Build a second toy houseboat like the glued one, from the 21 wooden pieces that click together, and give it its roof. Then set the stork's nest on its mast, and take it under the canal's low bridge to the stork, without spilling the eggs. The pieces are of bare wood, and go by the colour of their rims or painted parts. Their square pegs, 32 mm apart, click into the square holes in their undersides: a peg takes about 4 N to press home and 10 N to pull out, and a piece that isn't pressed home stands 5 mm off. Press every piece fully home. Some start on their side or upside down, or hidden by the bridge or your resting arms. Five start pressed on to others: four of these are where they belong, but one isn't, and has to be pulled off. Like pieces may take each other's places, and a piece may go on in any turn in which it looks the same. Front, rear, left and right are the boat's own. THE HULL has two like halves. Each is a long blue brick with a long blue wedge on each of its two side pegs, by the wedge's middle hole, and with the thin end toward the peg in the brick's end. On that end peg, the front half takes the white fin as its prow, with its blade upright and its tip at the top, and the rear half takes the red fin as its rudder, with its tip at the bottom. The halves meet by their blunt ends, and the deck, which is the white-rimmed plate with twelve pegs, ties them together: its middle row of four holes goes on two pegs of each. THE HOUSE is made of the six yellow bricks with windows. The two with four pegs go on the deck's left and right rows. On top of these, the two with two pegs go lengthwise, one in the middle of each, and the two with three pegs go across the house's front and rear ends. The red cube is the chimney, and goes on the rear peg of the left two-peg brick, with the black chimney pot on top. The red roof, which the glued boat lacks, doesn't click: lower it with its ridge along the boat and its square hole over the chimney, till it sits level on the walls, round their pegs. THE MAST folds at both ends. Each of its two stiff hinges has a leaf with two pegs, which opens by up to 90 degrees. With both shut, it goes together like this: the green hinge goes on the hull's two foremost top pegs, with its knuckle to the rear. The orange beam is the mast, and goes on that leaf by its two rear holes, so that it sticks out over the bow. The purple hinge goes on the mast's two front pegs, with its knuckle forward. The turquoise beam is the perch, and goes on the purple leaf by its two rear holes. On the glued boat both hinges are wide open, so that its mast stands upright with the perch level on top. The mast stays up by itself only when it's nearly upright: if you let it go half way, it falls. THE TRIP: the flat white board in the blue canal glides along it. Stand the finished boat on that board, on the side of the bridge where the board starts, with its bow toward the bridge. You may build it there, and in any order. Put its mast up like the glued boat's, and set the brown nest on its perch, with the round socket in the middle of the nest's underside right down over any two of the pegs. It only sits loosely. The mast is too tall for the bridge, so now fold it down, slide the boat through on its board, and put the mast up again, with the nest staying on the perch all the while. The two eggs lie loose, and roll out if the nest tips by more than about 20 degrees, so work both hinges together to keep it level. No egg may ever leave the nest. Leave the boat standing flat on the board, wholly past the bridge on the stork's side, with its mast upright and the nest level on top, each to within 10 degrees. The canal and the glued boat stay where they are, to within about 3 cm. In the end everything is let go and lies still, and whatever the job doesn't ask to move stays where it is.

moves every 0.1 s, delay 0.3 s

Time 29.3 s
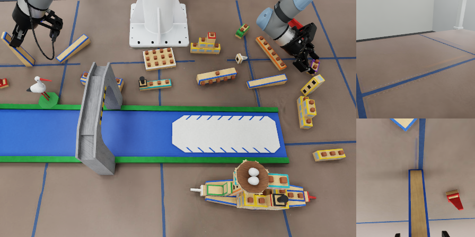C564 R359666402431572494507499400057 L660692405581542460456500410083

L483485511521525507500
L494488507527532509500
L500491504531537510500
L504492503533538511500
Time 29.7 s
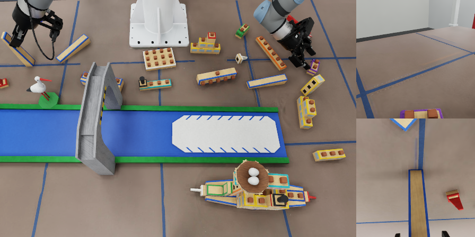C564 R359666402431572494507499400057 L654688409578546457451504413083

L505492502533539511500
L505492502532539511500
L506491502532539511500
L507492502532539510500
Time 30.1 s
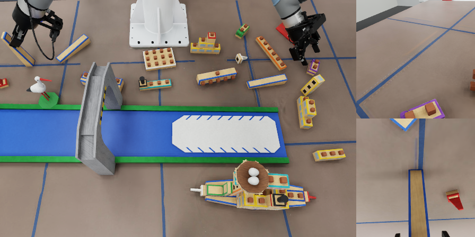C564 R359666402431572494507499400057 L654687410560563451428518433083

L508491502532539510500
L509491502532539511500
L508491503532539511500
L508491503532539512500
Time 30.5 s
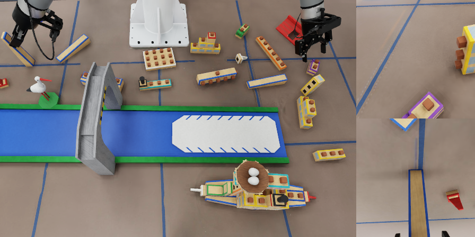C564 R359666402431572494507499400057 L655686411539581456409524465083

L507491503531539512500
L505492502530538512500
L504492502529537512500
L503493501524531511500
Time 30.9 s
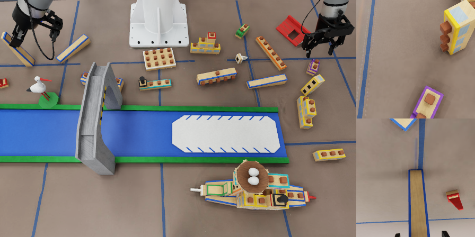C564 R359666402431572494507499400057 L658684412520594472402521501083

L502494500519524509500
L501495499512516506500
L500497499507509504500
L500498499503505502500
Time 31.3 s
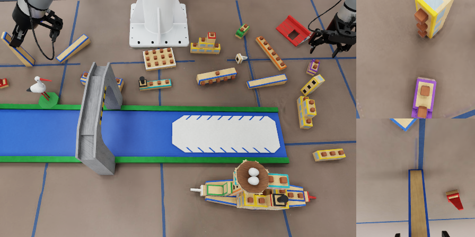C564 R359666402431572494507499400057 L660682413506600492406508534083

L500499499502502501500
hold
hold
hold
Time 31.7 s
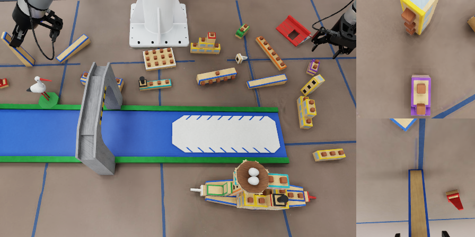C564 R359666402431572494507499400057 L660681413501600499410501543083

hold
hold
hold
hold
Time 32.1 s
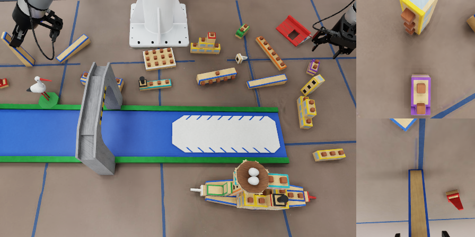C564 R359666402431572494507499400057 L660681412501600500410501544083

hold
L498505497500501500474
L496510493500501500474
L492522487500501500474
L489532481
L491538483500501500487
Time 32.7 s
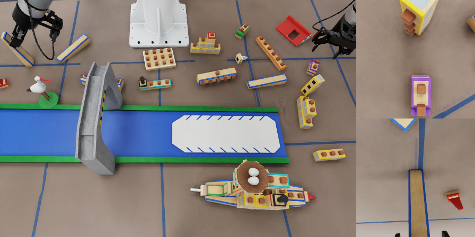C564 R359666402431572494507499400057 L660682412501600500410500544083

L493541486
L495535491
L497529495
L498519498
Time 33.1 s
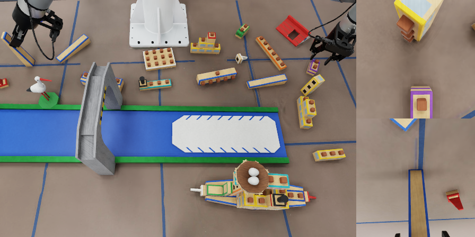C564 R359666402431572494507499400057 L658688408501600500410500545057

L499512499
L499506500
L499503500
hold
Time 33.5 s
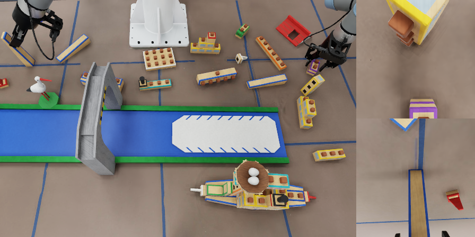C564 R359666402431572494507499400057 L657695407501600500411500545057

hold
hold
hold
L500500500500500500460
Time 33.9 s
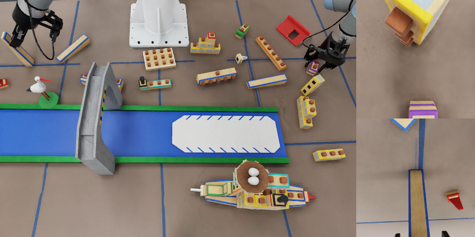C564 R359666402431572494507499400057 L657696407501600500411500545057

L500500500500500500460
L500500500500500500460
hold
L500500500500500500460
L500500500500500500468
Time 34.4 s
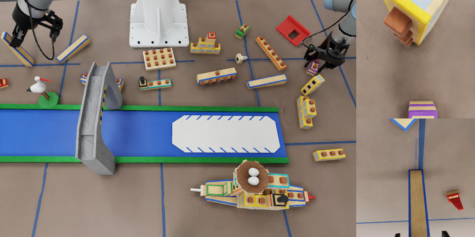C564 R359666402431572494507499400057 L657697407501600500411500545051

L500500500500500500468
L500500500500500500468
hold
hold
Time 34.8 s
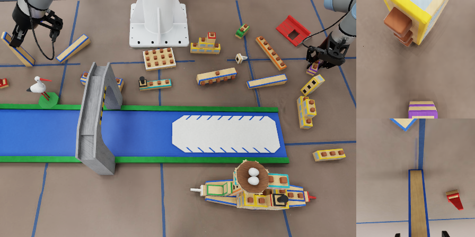C564 R359666402431572494507499400057 L657697407501600500411500545032

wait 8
L500495500
L500491500
L500480500
L501470501
L502469501
L502471501
L501479501
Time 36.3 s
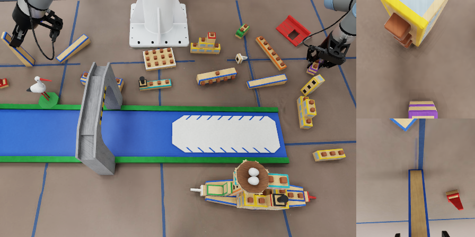C564 R359666402431572494507499400057 L657695406500600500411500545032

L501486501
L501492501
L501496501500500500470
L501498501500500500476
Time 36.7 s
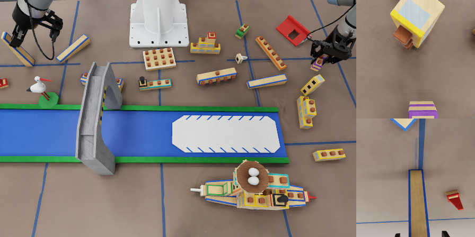C564 R359666402431572494507499400057 L657688406500600500411500545031

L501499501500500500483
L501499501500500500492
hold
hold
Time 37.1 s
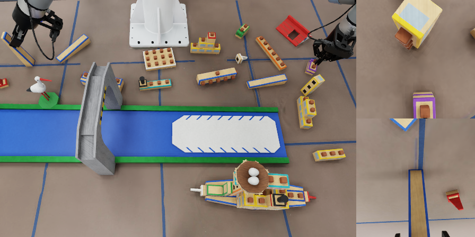C564 R359666402431572494507499400057 L657687407500600500411500545004

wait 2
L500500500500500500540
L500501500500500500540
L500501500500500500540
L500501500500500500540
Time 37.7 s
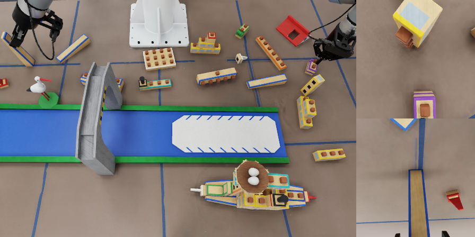C564 R359666402431572494507499400057 L657686407500600500411500545000

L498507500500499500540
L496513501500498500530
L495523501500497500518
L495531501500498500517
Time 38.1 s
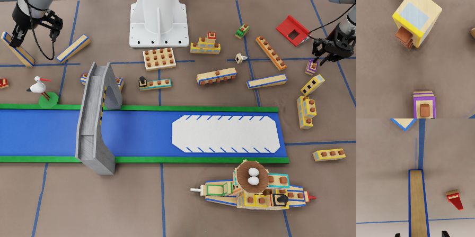C564 R359666402431572494507499400057 L657686407500600500411500545033

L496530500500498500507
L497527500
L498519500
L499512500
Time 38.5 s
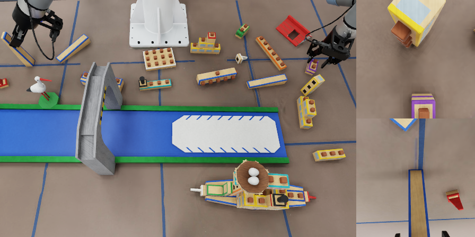C564 R359666402431572494507499400057 L657691407500600500410500544057

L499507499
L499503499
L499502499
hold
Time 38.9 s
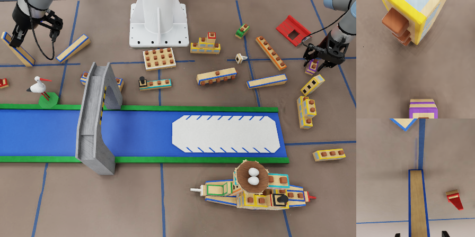C564 R359666402431572494507499400057 L656696407500600500410500543057

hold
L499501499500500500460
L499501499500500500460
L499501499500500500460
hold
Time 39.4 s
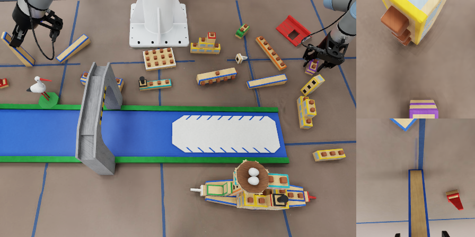C564 R359666402431572494507499400057 L656696407500600500410500543057

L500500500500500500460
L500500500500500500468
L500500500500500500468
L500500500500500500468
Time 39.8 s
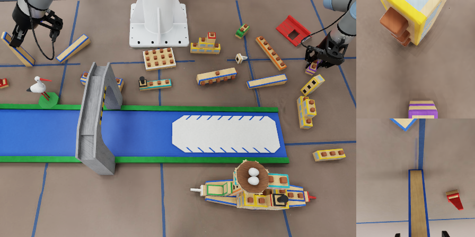C564 R359666402431572494507499400057 L656697407500600500410500543032

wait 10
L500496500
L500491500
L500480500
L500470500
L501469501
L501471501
